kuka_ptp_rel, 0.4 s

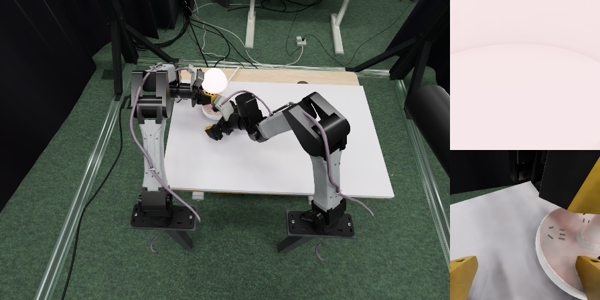R joints 38 119 56 31 -21 -14, 366 108 41, 41 77 -48, 89 -46 1, 94. L joints 3 143 107 -72 87 107, 446 107 97, 3 -100 -6, -100 -3 2, 23. Camera -190 47 824, 48 2 -88, 4 -100 0

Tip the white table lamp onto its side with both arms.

R: PTP_REL {A1 -5.72, A2 -9.75, A3 -5.56, A4 -3.75, A5 -8.11, A6 -2.38}
L: PTP_REL {A1 -0.01, A2 0.01, A3 0.00, A4 0.20, A5 0.00, A6 0.22}
L: GRIP(0.6)
